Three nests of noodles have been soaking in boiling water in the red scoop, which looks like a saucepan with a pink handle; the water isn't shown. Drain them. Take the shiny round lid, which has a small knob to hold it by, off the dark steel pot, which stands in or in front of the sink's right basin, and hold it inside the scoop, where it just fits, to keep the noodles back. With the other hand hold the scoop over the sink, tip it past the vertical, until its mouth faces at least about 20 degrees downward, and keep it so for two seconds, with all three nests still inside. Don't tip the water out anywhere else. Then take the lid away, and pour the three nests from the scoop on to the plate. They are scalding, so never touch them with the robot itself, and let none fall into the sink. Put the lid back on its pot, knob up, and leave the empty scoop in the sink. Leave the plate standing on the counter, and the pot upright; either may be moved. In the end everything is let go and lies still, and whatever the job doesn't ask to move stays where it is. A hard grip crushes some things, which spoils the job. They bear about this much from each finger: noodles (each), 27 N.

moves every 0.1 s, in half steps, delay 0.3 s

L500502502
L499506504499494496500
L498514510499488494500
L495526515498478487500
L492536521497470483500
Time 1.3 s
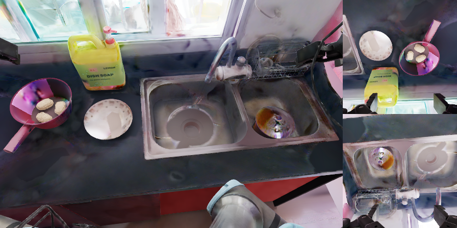C557 R590592351501587549400503497088 L407591347499587550400501495087

L488548526497460477500
L485560532495452473500
L483570535494444468500
L478580538495436464500
L472590537494430460500
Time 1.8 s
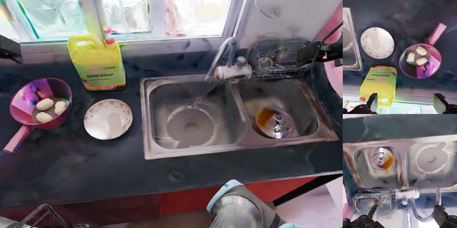C557 R590592351501587549400503497088 L406596349499587549402509481087

L468598538495422456500
L462606535493416454500
L457614532494412452500
L451620529492406449500
L448624524492404447500
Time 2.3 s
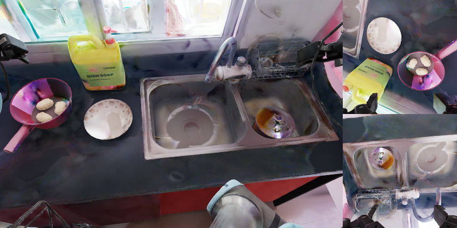C557 R590592351501587549400503497088 L403609355500589546419527448087

L443628517493400445500
L441630510493398445500
L440632502491396445500
L438632493491394445500
L439632488491394445500
